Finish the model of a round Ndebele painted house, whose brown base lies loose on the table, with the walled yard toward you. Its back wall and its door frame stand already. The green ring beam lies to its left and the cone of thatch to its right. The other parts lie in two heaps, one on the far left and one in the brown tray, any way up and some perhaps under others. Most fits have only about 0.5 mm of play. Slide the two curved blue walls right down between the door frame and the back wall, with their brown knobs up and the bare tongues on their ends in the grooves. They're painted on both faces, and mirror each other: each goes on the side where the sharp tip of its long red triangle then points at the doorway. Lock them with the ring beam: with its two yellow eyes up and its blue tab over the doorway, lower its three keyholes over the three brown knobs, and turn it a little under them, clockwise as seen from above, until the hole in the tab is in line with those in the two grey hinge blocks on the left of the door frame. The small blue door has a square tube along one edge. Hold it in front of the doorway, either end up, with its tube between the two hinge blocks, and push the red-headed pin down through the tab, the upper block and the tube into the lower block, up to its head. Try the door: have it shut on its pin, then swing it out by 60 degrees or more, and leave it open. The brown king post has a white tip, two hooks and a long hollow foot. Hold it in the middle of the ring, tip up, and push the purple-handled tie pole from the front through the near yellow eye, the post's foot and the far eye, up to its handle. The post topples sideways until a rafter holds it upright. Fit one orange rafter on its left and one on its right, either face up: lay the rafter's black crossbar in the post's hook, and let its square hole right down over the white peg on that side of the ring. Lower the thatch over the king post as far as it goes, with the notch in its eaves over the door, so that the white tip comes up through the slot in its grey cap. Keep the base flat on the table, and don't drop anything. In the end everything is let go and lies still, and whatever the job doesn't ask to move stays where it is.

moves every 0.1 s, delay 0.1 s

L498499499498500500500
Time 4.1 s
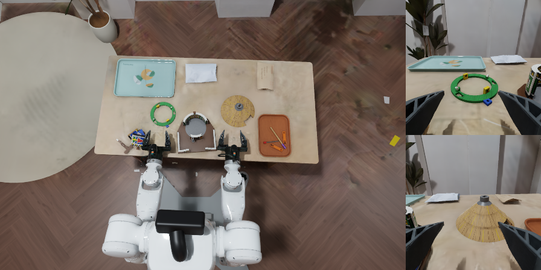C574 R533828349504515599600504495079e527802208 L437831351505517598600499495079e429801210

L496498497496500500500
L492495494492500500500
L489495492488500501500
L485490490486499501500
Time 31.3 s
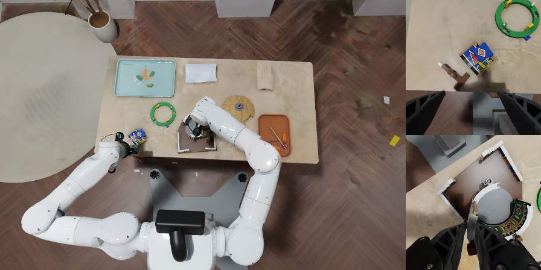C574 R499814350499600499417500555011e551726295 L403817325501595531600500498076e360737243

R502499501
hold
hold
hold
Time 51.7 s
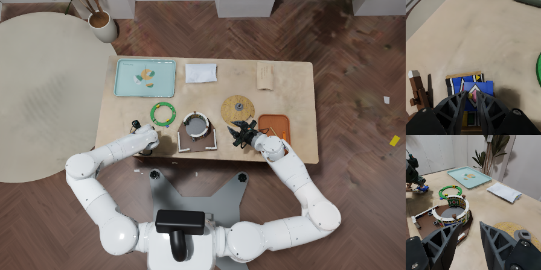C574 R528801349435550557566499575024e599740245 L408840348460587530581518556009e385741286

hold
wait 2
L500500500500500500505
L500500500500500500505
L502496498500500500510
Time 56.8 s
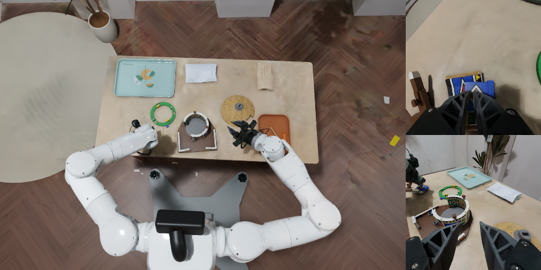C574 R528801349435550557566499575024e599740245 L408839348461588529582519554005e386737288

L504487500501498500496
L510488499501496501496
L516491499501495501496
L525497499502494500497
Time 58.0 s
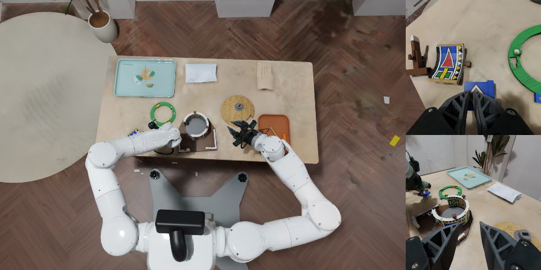C574 R528801349435550557566499575024e599740245 L428838345452585521567520572005e404740298

L508506499500498501497
L507505499500498500497
L506504500
L504504500501498500497
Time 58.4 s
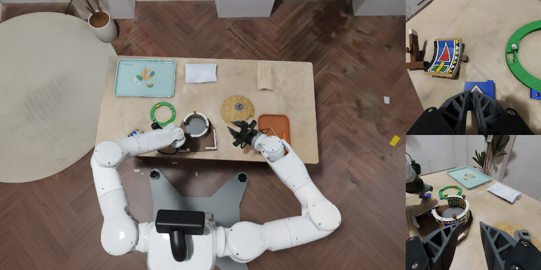C574 R528801349435550557566499575024e599740245 L431840344450585519565521573005e407742299

L503506500
L502505500
L501503501
L500502501
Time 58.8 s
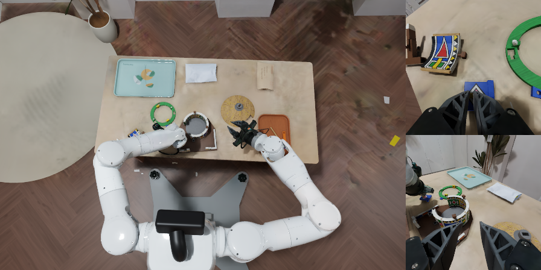C574 R528801349435550557566499575024e599740245 L432842344450584519564521574005e408743299

hold
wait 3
L501500500500500500514
L500500500
hold
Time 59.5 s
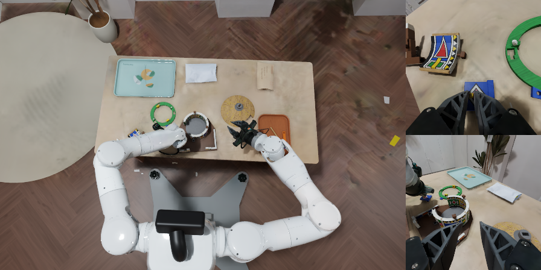C574 R528801349435550557566499575024e599740245 L432842344450584519564521574012e409743299

L500500501500500500491
L500500500500500500491
hold
hold
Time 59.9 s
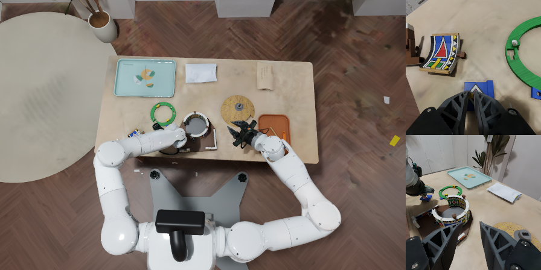C574 R528801349435550557566499575024e599740245 L432842344450584519564521574007e409743299

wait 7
L501497500500500500505
L502495500500500500505
L502492500500500500508
L502490500501500499506
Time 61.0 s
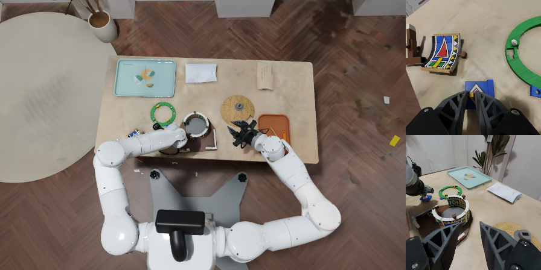C574 R528801349435550557566499575024e599740245 L432841344450584519564521574012e408742299

L497490501502501498512
L489490501502501498510
L482493503503502498519
L477496504504503498515
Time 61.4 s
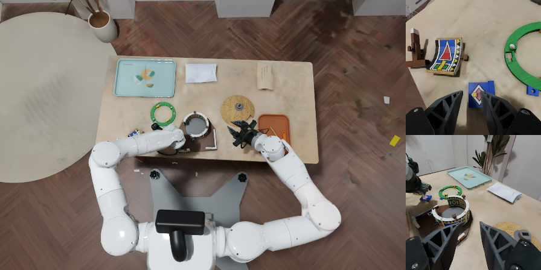C574 R528801349435550557566499575024e599740245 L431838344453585522566518573028e404740298

L473497503504503498522
L474497503503503497515
L474498503503502497521
L473498504504502497514
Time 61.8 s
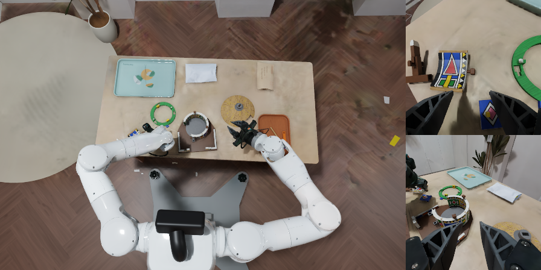C574 R528801349435550557566499575024e599740245 L421837345458586529571511570059e393737293

L473498503504503497517
L476497502503502498510
L481498502502501498505
L484498503502502498500
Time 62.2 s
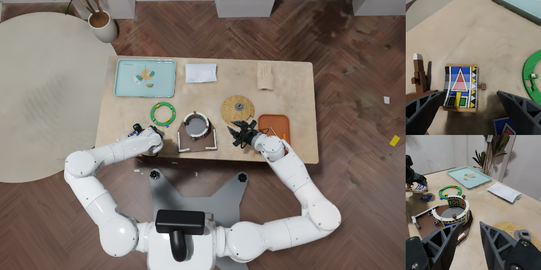C574 R528801349435550557566499575024e599740245 L413836346462586534574506567075e385735288

L485498502
L487499501502500499500
L490499502
L490499501501500499500
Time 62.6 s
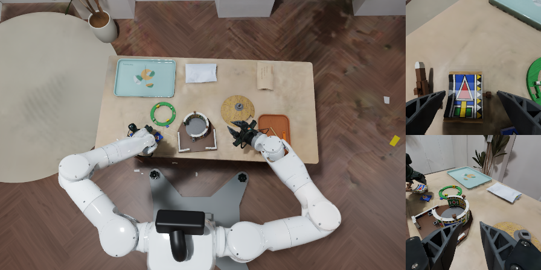C574 R528801349435550557566499575024e599740245 L408836347464586537575503566075e381734284

L491498502501501499500
L490499501
L491499501501501500500
L494499501
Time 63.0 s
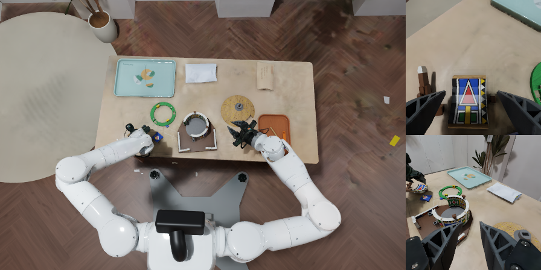C574 R528801349435550557566499575024e599740245 L406836347466586538576502565075e379734282

L496499500
L497499501
L497499501
L497499501
L497499501
L498500500
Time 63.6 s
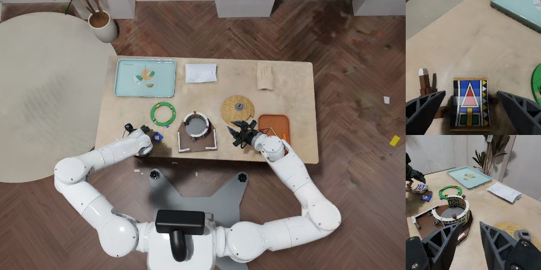C574 R528801349435550557566499575024e599740245 L405835347466586539576501564075e379734282

hold
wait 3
L498502501500499499500
L497505502
L496509503500499497500
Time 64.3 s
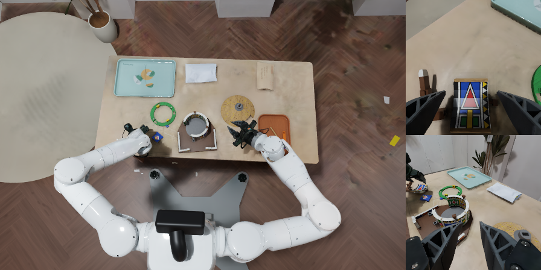C574 R528801349435550557566499575024e599740245 L404836348466586539576501565075e378734281

L496512503499500496500
L494512503
L495511503
L497509503500500499500
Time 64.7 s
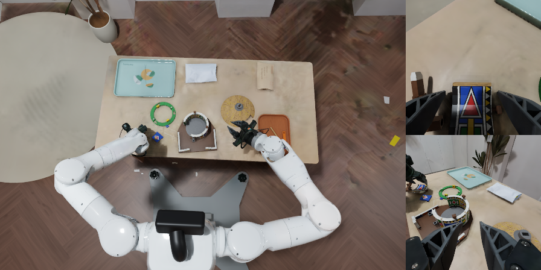C574 R528801349435550557566499575024e599740245 L401841350469587538575498566075e378736281

L501506502
L502505502
L502506502
L502507503
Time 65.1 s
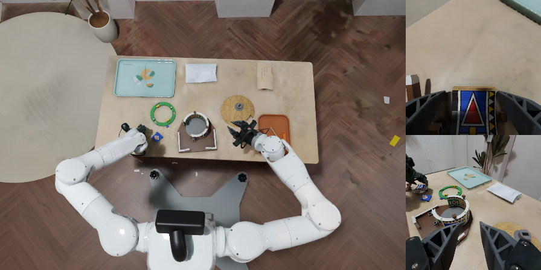C574 R528801349435550557566499575024e599740245 L400842350469587538575498566075e378737281

L502505502
L502503501
L503504502
L503503501499500500460
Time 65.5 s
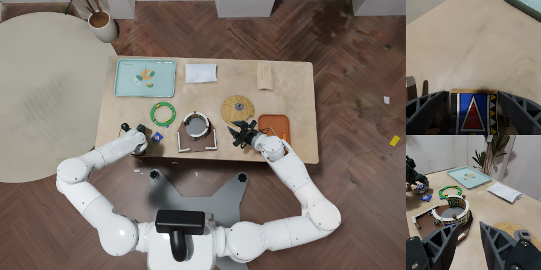C574 R528801349435550557566499575024e599740245 L400844351469587538575498566075e379738281

L504501500499500500460
L504500501500501499460
L504500501500501499460
L503500500500500500460
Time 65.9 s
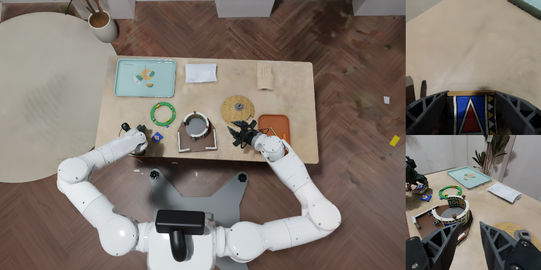C574 R528801349435550557566499575024e599740245 L400845351470587538576498566064e379738282

L502500500
L503501500
L502501500
L501500500
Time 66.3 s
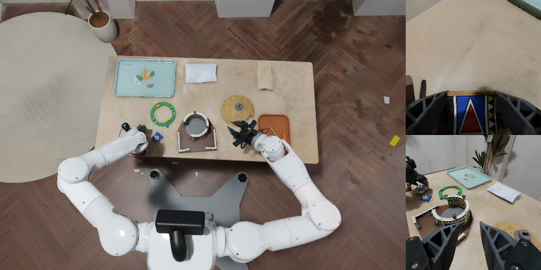C574 R528801349435550557566499575024e599740245 L400845351469587538575498566064e379738282

hold
L501497500
L501493500
L504486501500502499490
L506481501500504499490
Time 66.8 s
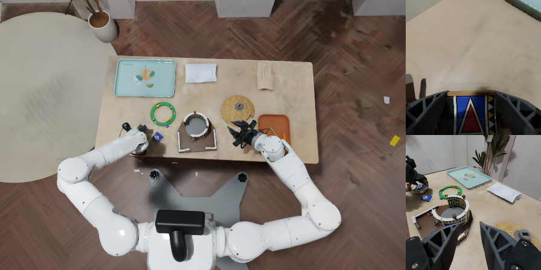C574 R528801349435550557566499575024e599740245 L402843351470588538576498565064e379737282

L512477502501507499490
L519475502501509498490
L524476501500512497490
L527478502500513497490
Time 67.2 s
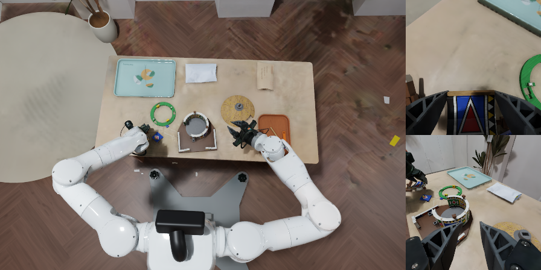C574 R528801349435550557566499575024e599740245 L410834351479589541585496553064e377733280

L517485502501508498490e495499494
R497499499 L518485502501509498490e494501493
R495499498501499501500 L524484499500512497490
R495499498 L518487500501509497490
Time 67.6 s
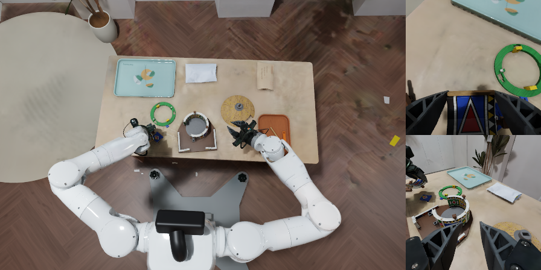C574 R527801349435549558566499575024e599740245 L419828351487589544591493541064e376732278

R491499496500498501500 L517485502501509497490
R485498494500497502500 L523482501500512497490
R488498496 L517485502501508498490
R484497495501497503500 L518485502501508498490
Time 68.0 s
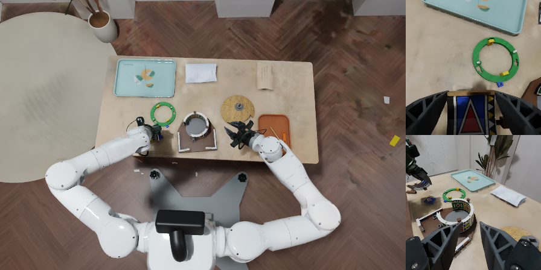C574 R524800348432547556564500577024e599740246 L428823351498589545596489527064e375730278

R477496493502496504500 L525482501500512497490
R482498493501497502500 L520484503501509498490
R479497492501497503500 L520485502501509498490
R472495490501495504500 L527483501500513497490
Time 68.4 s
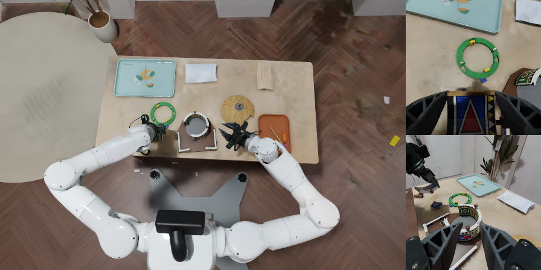C574 R516798346428543554560500580024e598741247 L437817351508589544598485512064e376728278

R477497491500496503500 L520485503501510498490e501501501
R477496492501496504500 L519485503502509498490e501502501
R471495490502495505500 L525484500500512497490
R477497491501496503500 L518486501500509498490
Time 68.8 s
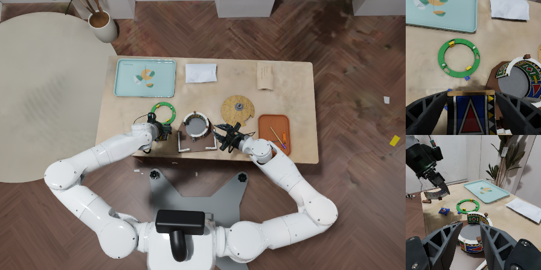C574 R507796343423538551556502583024e597742249 L446811351518589543598482497064e377728279

R478497492501496503500 L520484503501509498490
R472495491502495505500 L526482502501512498490
R477497491501496504500 L519485503501509498490
R482498493500497502500e497509504 L517486503501508498490
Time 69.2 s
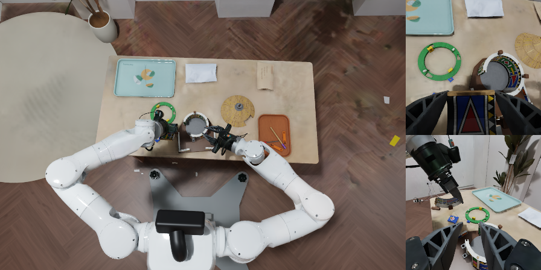C574 R497794340418532547550503586024e596744253 L456805351527588540596479482064e379726281

R482497494501497502500e497509504 L519486502501509498490
R481495493501497503500 L520485503501510498490e505502505
R490498496 L510491503501505499490e502504503
R492498497501498502500 L509494502500503499490
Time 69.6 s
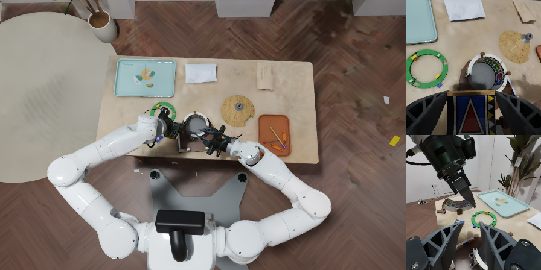C574 R490793338415530544547504588024e595746254 L463800351534587536592476470064e380725283

R492498498 L510494501500505499490
R492499498 L510493501501505499490
R493499498500499501500 L506493502501503499490
R494499497 L506494501500503499490
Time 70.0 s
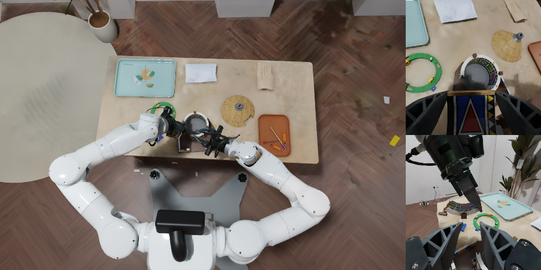C574 R487792337414528543546504589024e594747255 L467798351538586534590475465064e382725284

R496500498 L504495502
R496499499500499501500 L504495502501502500490
R494499498 L505495502501503500490
R495499498501499501500 L505495502501503500490
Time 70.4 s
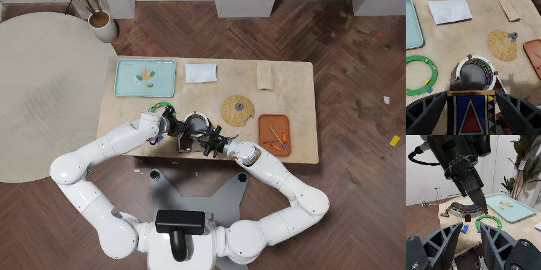C574 R486792336413527542544504590024e594747256 L470797351540586533588474461064e382725285

R497500499 L502496502
R498500499 L500498502
L499498502
L499498501
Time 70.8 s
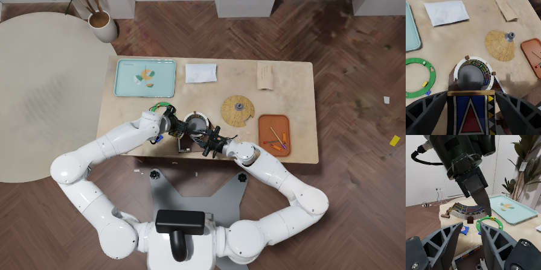C574 R485791336413526542544503590024e593748257 L471796351540586532588474459064e383725285

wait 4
R497502501499499500500
R494503502499498500500
R491503504500497501500
R490503505
R491503504499498500500
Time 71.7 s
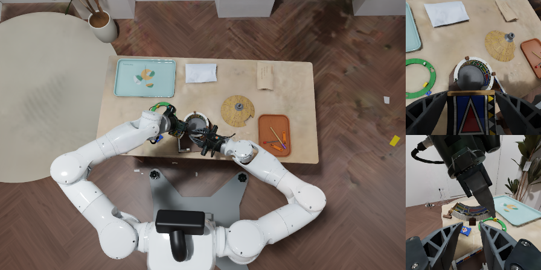C574 R481792337411525539541504591024e592749259 L471796351540586532588474459064e383725285

R493503503
R495502504
R495502504
R495502504
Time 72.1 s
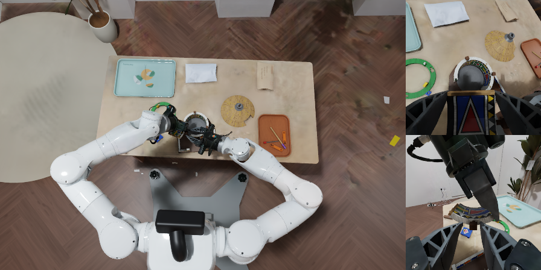C574 R478794338411525537539505592024e590750263 L471796351540586532588474459064e383725285

R496502503
R496502503
R498502502500500500476
R500501501500500500475
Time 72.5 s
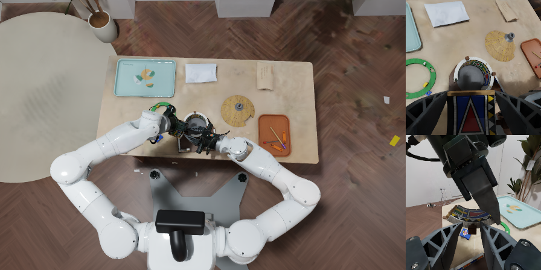C574 R476794339411525537539505592018e589751264 L471796351540586532588474459064e383725285

R501501500500500500488
R500501500500500500489
R500501500500500500489
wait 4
L500500500500500500514
L500500500
